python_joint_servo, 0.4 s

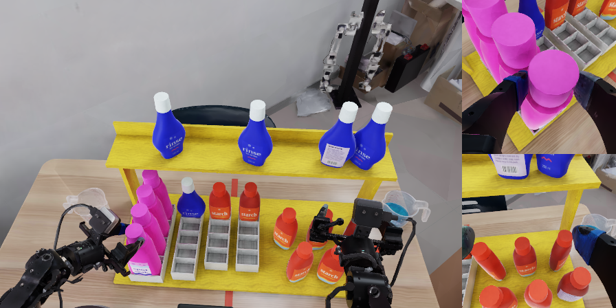R joints -23 39 14 134 37 -25 -27, 318 -248 314, 95 -10 -30, -11 -99 0, 90. L joints 20 -64 -5 100 -51 -32 10, 291 213 220, 66 -56 -50, -64 -77 1, 40. Camera -79 -25 940, 65 4 -76, 5 -100 0
right.servo_j([-0.400, 0.687, 0.244, 2.333, 0.643, -0.442, -0.478])
right.gripper.move(0.090)
left.servo_j([0.345, -1.114, -0.089, 1.750, -0.890, -0.558, 0.168])
left.gripper.move(0.040)

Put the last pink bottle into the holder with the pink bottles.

right.servo_j([-0.212, 0.711, 0.105, 2.313, 0.559, -0.566, -0.576])
right.gripper.move(0.060)
left.servo_j([0.354, -1.116, -0.095, 1.755, -0.894, -0.554, 0.169])
left.gripper.move(0.068)
